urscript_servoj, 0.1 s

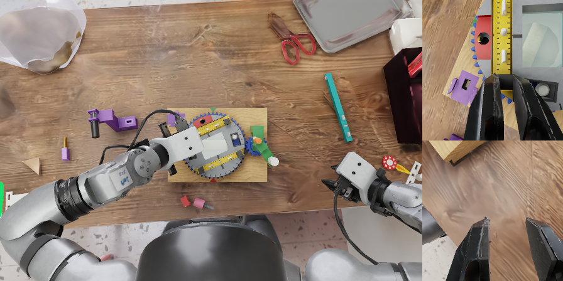R joints -62 -109 117 -14 59 -23 21, 175 -255 93, 40 44 -80, 76 -65 3, 31. L joints -53 66 -53 -39 -51 55 2, 271 52 109, 47 -50 -73, -88 -35 -33, 12. Camera 106 9 737, 24 -1 -97, -5 -100 0
servoj([-1.0795, -1.9020, 2.0359, -0.2432, 1.0326, -0.4017, 0.3601]) # right
rq_move(157) # right
servoj([-0.9232, 1.1439, -0.9187, -0.6768, -0.8816, 0.9641, 0.0387]) # left
rq_move(217) # left

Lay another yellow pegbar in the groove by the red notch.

rq_move(154) # right
servoj([-0.9339, 1.1538, -0.9117, -0.6334, -0.8957, 0.9415, -0.0258]) # left
rq_move(255) # left
